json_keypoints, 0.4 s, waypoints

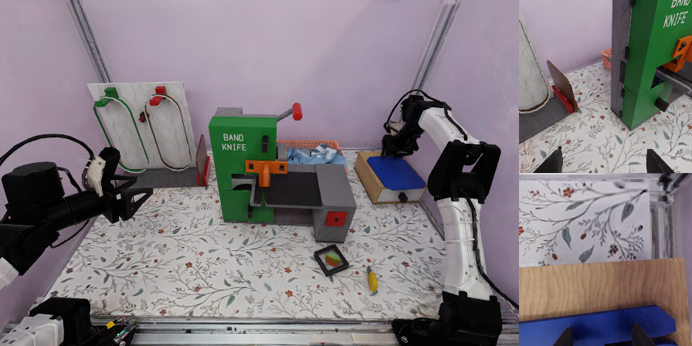R 576 -471 104, 41 0 -91, 3 -100 2, 44. L 252 292 252, 76 -59 -26, -62 -79 -1, 66. Camera -174 6 647, 77 1 -64, 0 -100 -1
{"right": {"points": [525.9, -470.6, 212.9, 574.5, -438.7, 103.2, 576.7, -502.8, 104.2]}, "left": {"points": [160.5, 363.5, 282.7, 225.5, 258.4, 251.2, 278.7, 326.6, 252.3]}}

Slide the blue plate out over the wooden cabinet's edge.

{"right": {"points": [539.1, -464.9, 219.3, 598.3, -430.8, 115.6, 600.9, -494.7, 115.8]}, "left": {"points": [160.8, 364.1, 282.3, 225.8, 259.0, 251.3, 278.8, 326.5, 252.3]}}
